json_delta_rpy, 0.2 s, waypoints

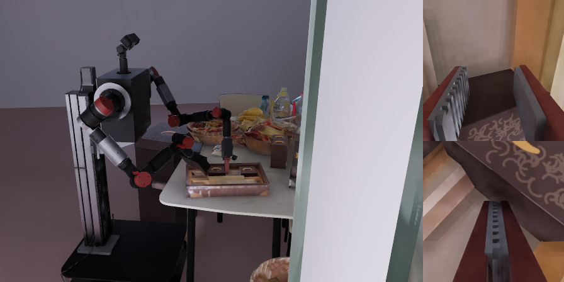R 387 0 43, 39 47 -79, 76 -65 -1, 0. L 495 28 49, 5 -45 -89, 15 -88 45, 28. Camera 607 -1776 870, -10 93 -34, 99 11 0

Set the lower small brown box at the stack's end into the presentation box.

{"right": {"position": {"x": 1.1, "y": 0.0, "z": -3.0}, "rotation": {"roll": 0.0, "pitch": -0.3, "yaw": 0.0}}, "left": {"position": {"x": -1.0, "y": -0.4, "z": -3.7}, "rotation": {"roll": -0.1, "pitch": 0.3, "yaw": 0.0}, "grip": 0.38}}
